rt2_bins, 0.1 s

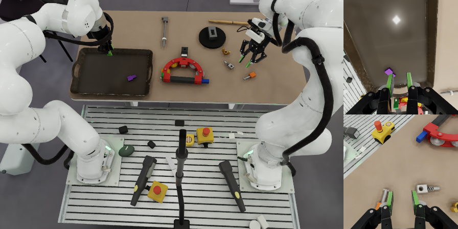R 427 -314 66, -50 47 -73, 73 68 -5, 40. L 415 337 151, 0 -9 -100, 100 -6 0, 29. Camera -313 9 1073, 41 2 -91, 4 -100 -1

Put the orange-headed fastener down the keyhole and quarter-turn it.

0 124 111 124 140 135 114 138 128 128 128 128 128 128 170
